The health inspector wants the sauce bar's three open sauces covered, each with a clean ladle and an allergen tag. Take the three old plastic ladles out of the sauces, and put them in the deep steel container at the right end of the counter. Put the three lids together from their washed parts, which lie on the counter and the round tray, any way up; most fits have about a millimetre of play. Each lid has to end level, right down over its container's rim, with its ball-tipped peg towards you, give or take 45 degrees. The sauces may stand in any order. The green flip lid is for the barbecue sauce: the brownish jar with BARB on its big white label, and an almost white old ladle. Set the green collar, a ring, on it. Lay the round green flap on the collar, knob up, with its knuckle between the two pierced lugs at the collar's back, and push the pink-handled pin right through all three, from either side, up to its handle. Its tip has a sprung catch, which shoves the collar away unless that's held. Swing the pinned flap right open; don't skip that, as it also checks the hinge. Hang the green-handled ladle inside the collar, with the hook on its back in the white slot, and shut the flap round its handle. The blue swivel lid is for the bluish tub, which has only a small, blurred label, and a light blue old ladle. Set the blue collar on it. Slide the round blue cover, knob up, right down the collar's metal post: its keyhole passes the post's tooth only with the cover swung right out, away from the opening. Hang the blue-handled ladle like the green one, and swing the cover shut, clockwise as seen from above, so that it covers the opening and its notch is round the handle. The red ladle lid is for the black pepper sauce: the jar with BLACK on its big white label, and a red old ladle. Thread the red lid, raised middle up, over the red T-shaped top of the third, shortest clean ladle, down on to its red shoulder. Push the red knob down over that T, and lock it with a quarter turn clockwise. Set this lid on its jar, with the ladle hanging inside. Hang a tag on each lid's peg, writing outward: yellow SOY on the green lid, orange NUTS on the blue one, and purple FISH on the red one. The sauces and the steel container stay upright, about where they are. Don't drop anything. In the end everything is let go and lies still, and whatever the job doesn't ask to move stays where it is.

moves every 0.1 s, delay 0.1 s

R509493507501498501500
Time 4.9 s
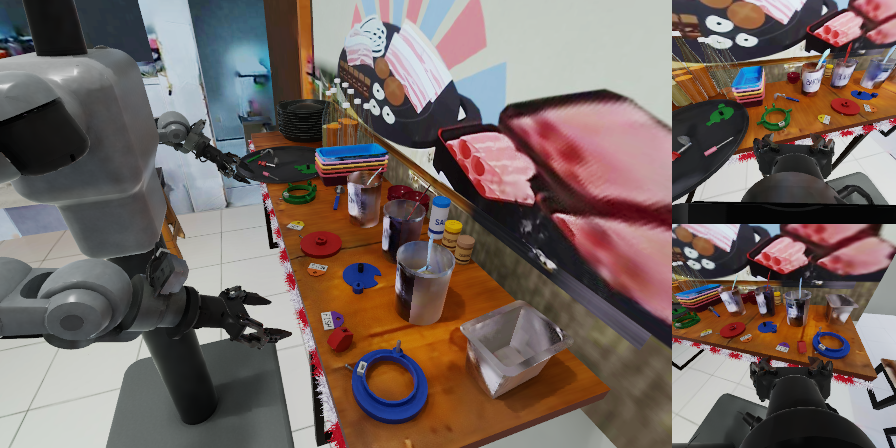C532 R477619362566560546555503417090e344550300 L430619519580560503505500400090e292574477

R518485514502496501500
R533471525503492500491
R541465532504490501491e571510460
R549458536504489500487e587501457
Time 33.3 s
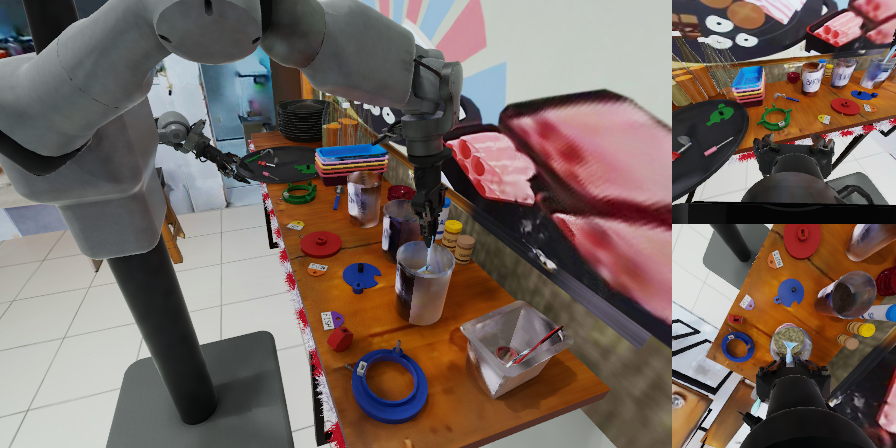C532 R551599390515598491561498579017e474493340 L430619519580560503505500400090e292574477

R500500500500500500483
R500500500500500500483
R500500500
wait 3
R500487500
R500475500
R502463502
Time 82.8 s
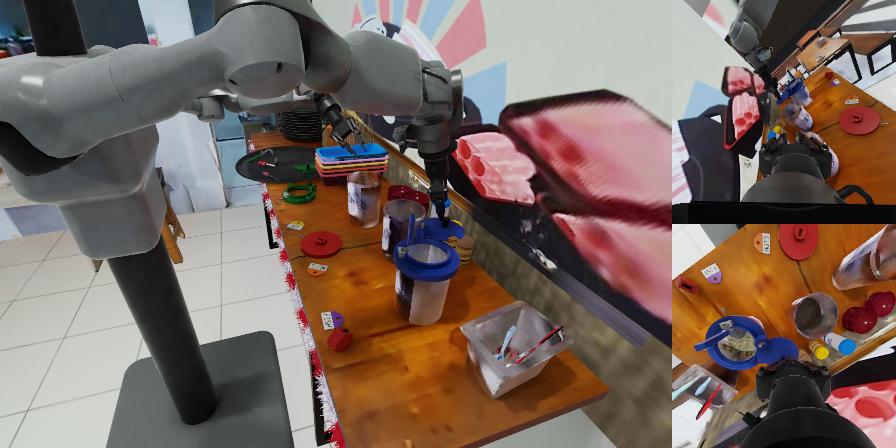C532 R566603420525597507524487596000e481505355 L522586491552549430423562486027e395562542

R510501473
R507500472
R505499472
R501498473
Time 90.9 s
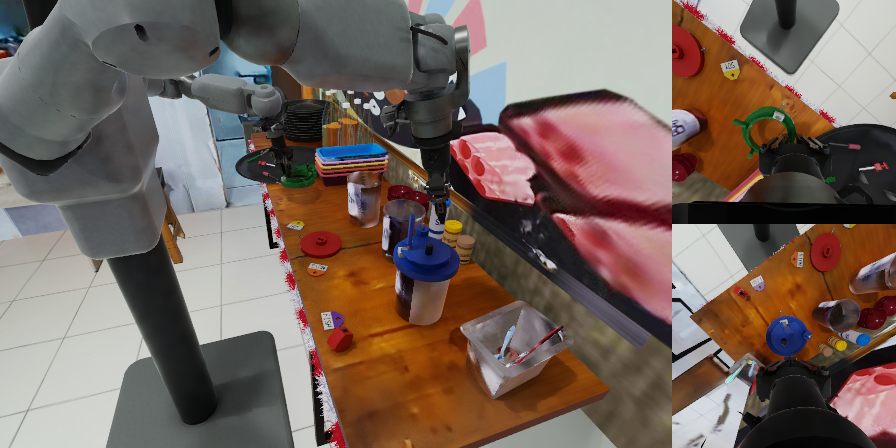C532 R555586390525597506525487596000e468495326 L458625541513598511418505557019e362545553

L547453485490509495490
L552462480495515493490
L555467483500518491490
L556474479504517493490e545496495
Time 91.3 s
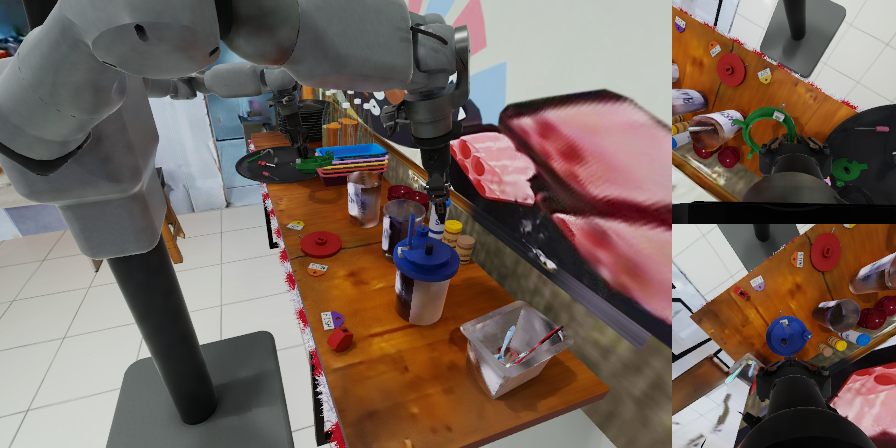C532 R555586390525597506525487596000e468495326 L477609533521598497430517569019e374546552

L559477480506513495490e552492492
L558482478508507499490
L558484479508501501490
L556487478508496503490
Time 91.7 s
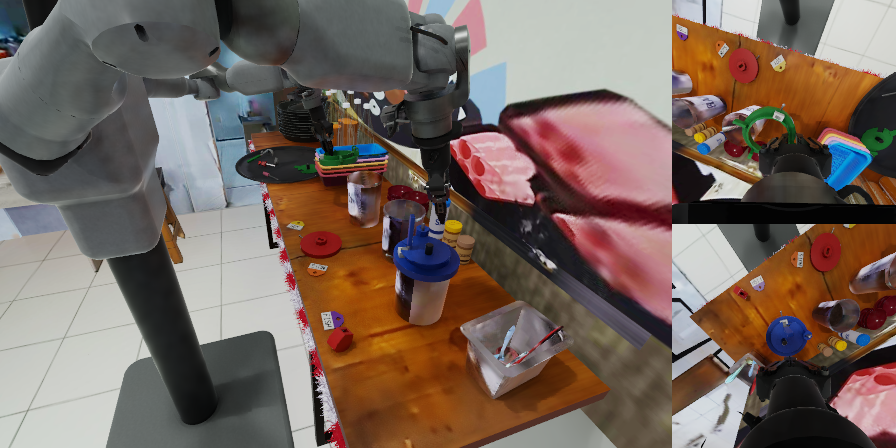C532 R555586390525597506525487596000e468495326 L503600522525597504443512581019e399543545

L555489482509492505490e569465467
L546490486509493504490e559460466
L539490491508493503490
L527494495506495503490
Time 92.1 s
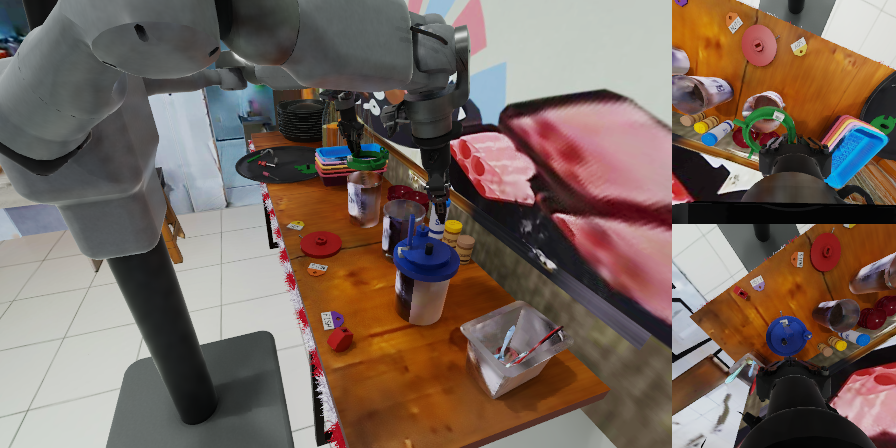C532 R555586390525597506525487596000e468495326 L523597515519597518435499576019e423534533

L519496495504496503490e524479478
L509496502502497501490e510484490
L504496504
L500498503
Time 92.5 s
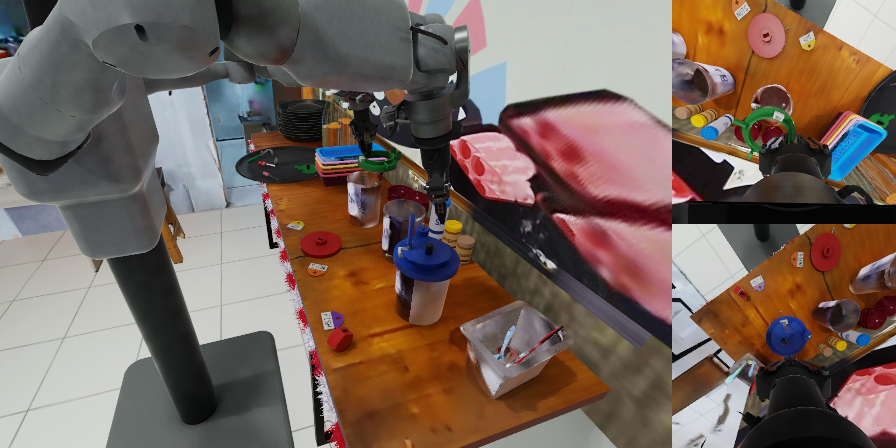C532 R555586390525597506525487596000e468495326 L527596513516596521433495574019e431529527

L500498501
L500498501
L500498501
L500498501
L501498500
hold
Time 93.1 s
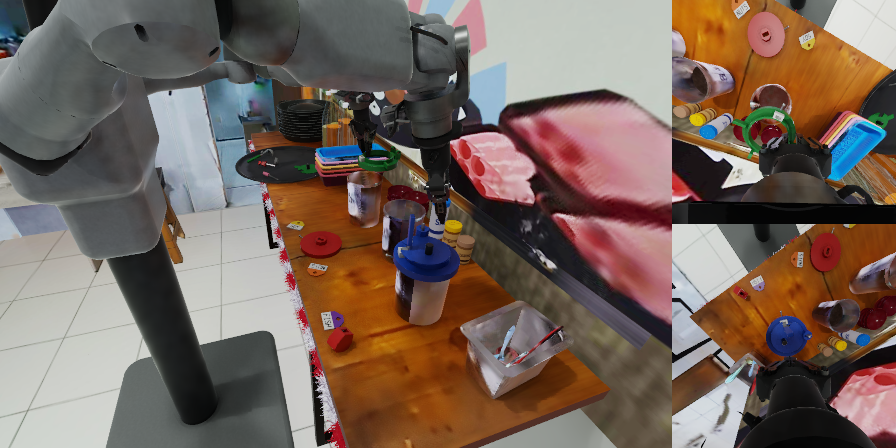C532 R555586390525597506525487596000e468495326 L527596514516596521432495573019e430529527

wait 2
L493501494
L486503488
L480505481
L476508478e491485509
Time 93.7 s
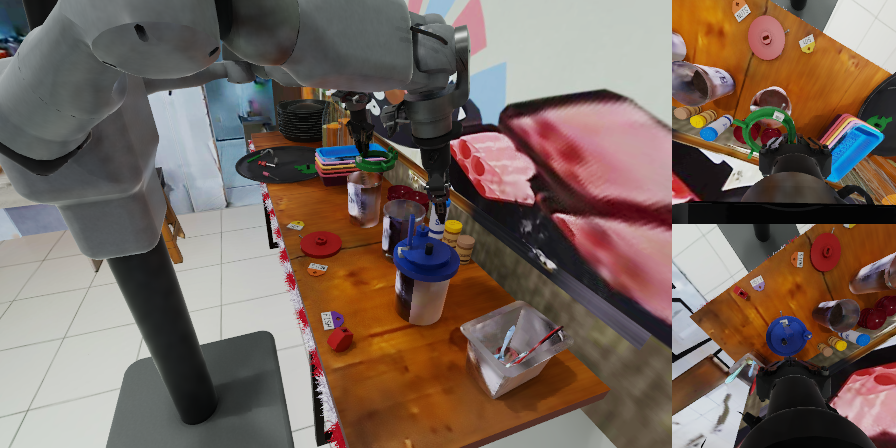C532 R555586390525597506525487596000e468495326 L523596510516596522432495573019e428528529

L481511482e493482506
L488512492
L494514496
L497514499e500490499
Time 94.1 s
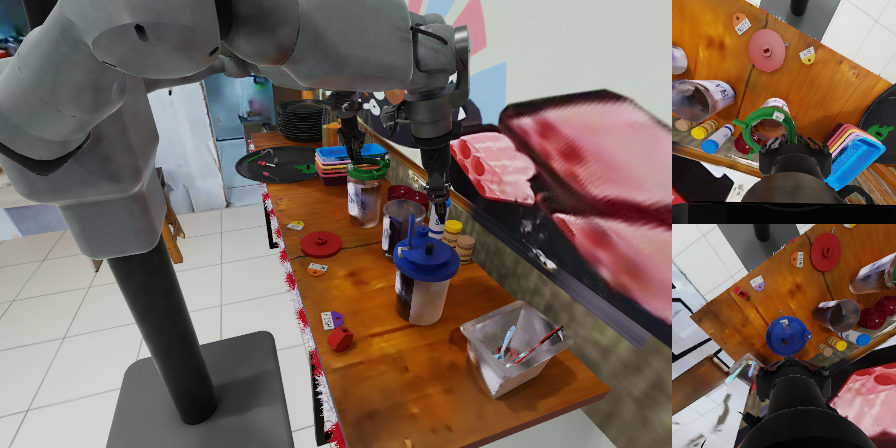C532 R555586390525597506525487596000e468495326 L518600505516596521432495573019e426525530

L499509500e501488499
L499501502
hold
hold
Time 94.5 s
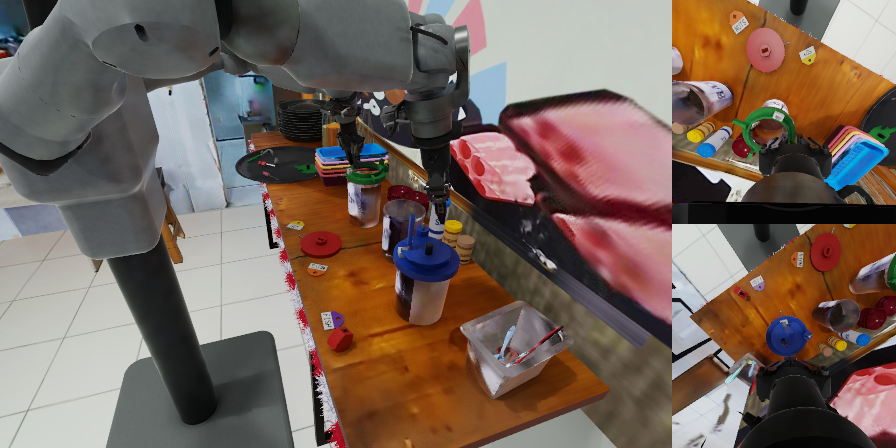C532 R555586390525597506525487596000e468495326 L517603505516596521432495573019e427521530

hold
L499503499
L500505499
L500507500e502488497
L500505501e502482496
L500503503
L500504502
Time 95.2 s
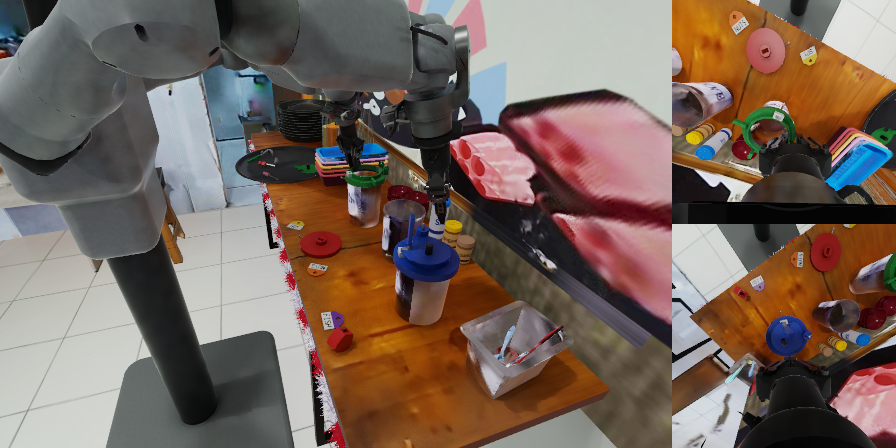C532 R555586390525597506525487596000e468495326 L517605505516596521432495574019e427518529

L500506500
L500506500e503489495
L500506500e503486494
L500502503
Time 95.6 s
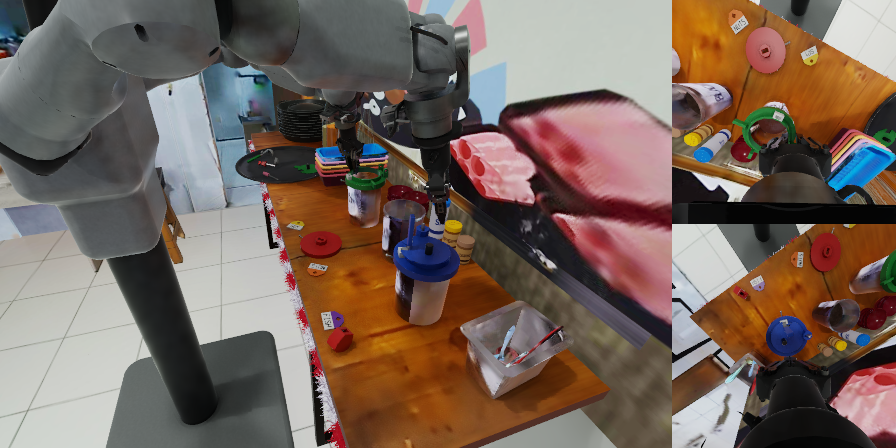C532 R555586390525597506525487596000e468495326 L517607505516597521432495574019e427517529

L500503502
L500505501
L500500500
hold
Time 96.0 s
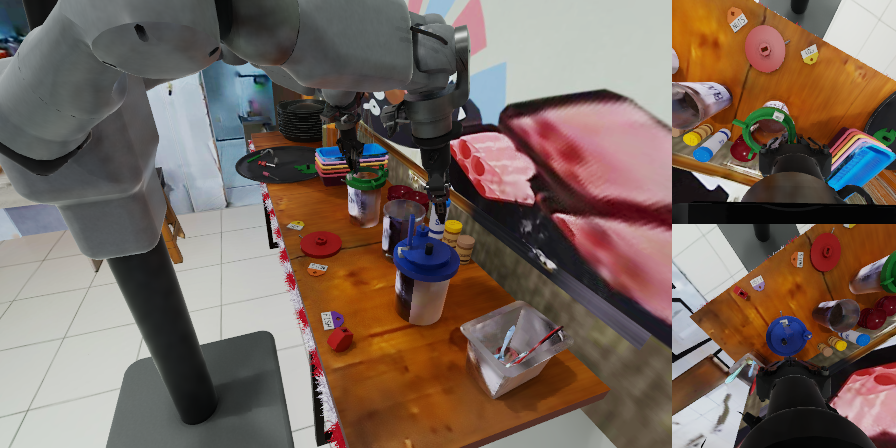C532 R555586390525597506525487596000e468495326 L517607505516596521432495574019e428515528

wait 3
L500500500500500500514
L500500500500500500514
L500501500500500500512
hold
hold
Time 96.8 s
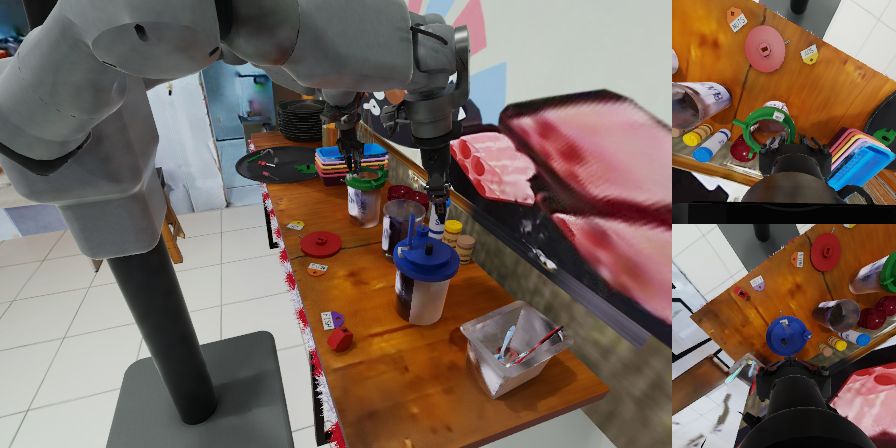C532 R555586390525597506525487596000e468495326 L517607505516596521432495574031e428514528

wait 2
L498489498
L496477495
L494469495
L491470496
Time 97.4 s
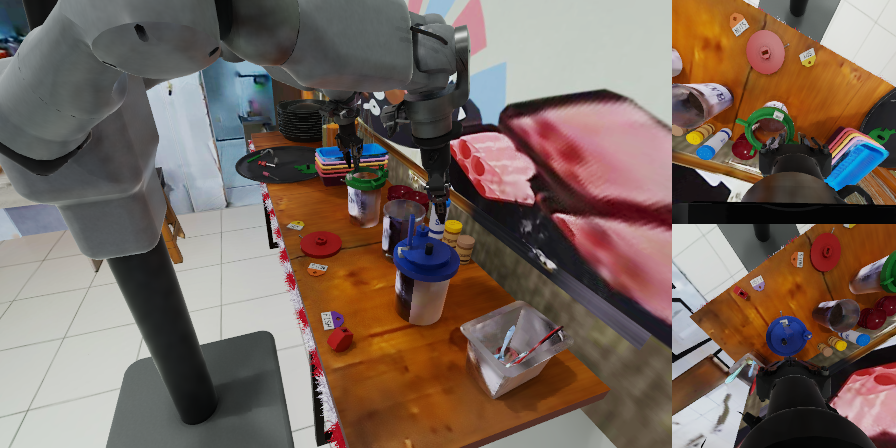C532 R555586390525597506525487596000e468495326 L516602504516596522432495573032e426512528

L483483506499498499500e484478508
L476494514499496499500e479480512
L463506532500494501500
L456513538498493501500
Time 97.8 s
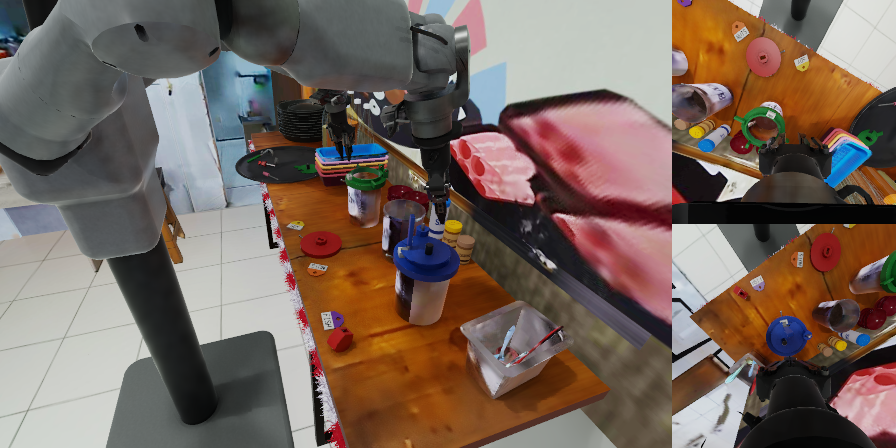C532 R555586390525597506525487596000e468495326 L508596508516596521429496570032e419506533

L457517547498491500500
L461517550499491500500
L465517553499491500500
L468517556498491500500
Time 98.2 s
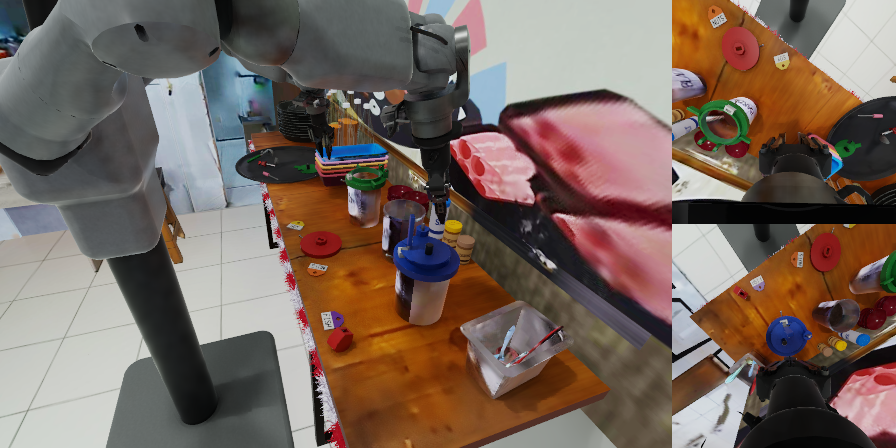C532 R555586390525597506525487596000e468495326 L492603528513597521420498560032e402509544

L470518558498490500500
L472518559498489500500
L474518560498490501500
L474518562498490501500
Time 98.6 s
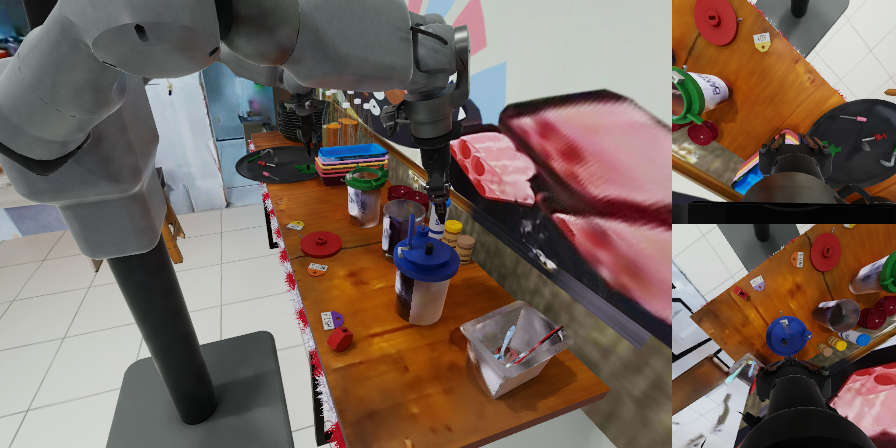C532 R555586390525597506525487596000e468495326 L480610551510598519413499549032e388514550

L477518563499489500500
L479519565499488500500
L486518564498489500500e496518503
L490517565498489500500e505519501
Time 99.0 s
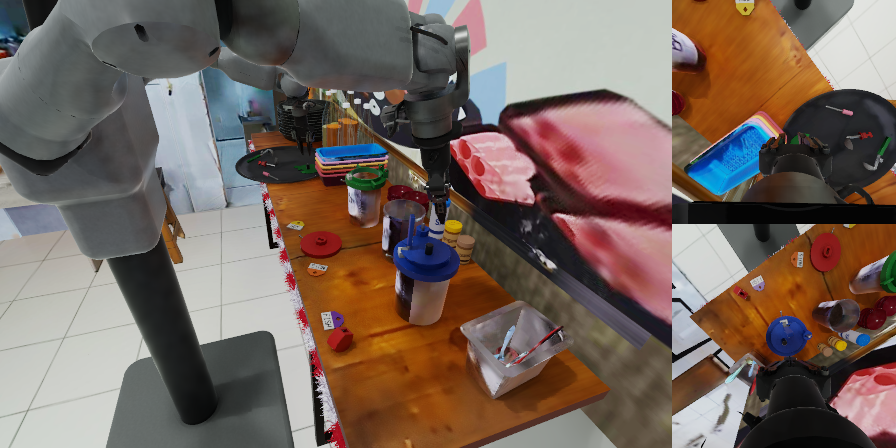C532 R555586390525597506525487596000e468495326 L470619579506598517406500535032e382519552

L498513556499491500500
L503510548499492500500
L505507533500494499500
L502505526500495500500
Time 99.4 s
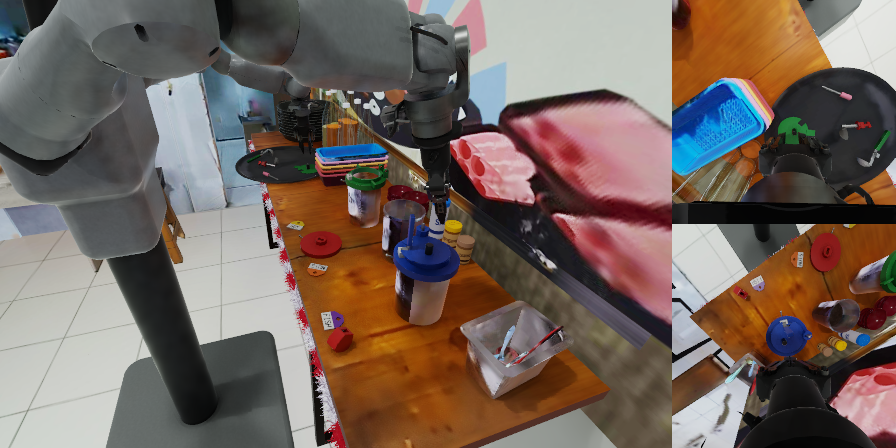C532 R555586390525597506525487596000e468495326 L471623596505599516403501526032e387524552

L501502512
L501499505
hold
hold
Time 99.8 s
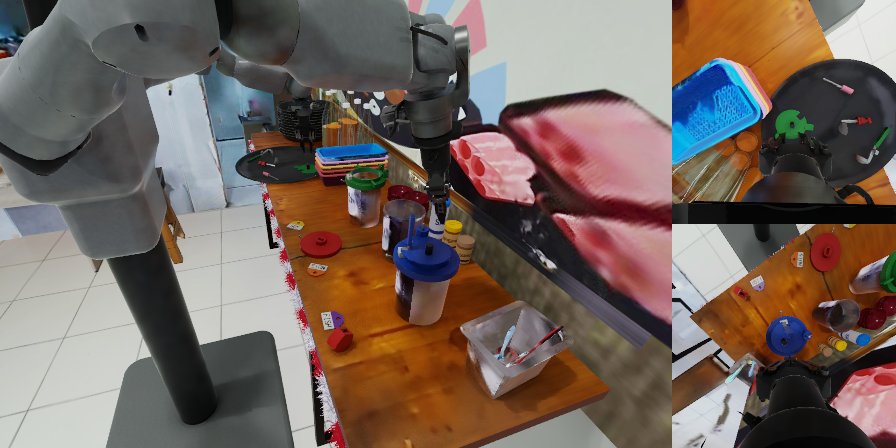C532 R555586390525597506525487596000e468495326 L471624601504599516403500523032e391525551

hold
L499511500
L498523501
L496531503500501500500
L496532504
L496526504
